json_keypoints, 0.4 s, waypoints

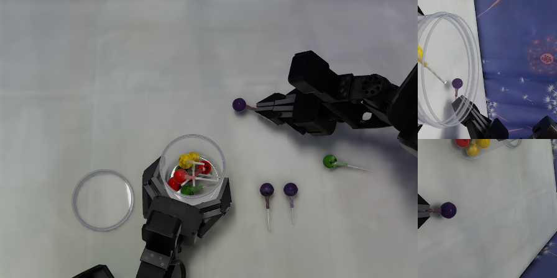R 453 -104 36, 21 71 -67, 96 -29 0, 3. L 358 18 51, 91 -37 -18, -37 -93 0, 99. Camera 157 8 862, 29 -1 -96, -5 -100 0
{"right": {"points": [426.8, -189.0, 116.6, 441.8, -101.0, 35.6, 463.3, -107.5, 35.6]}, "left": {"points": [248.5, 62.4, 72.0, 335.9, -36.7, 50.7, 380.3, 73.3, 51.1]}}

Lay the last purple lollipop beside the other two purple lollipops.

{"right": {"points": [417.1, -185.2, 148.7, 444.0, -99.5, 68.5, 462.3, -107.5, 68.6]}, "left": {"points": [248.7, 62.4, 72.1, 339.7, -27.8, 50.9, 376.9, 64.5, 51.2]}}
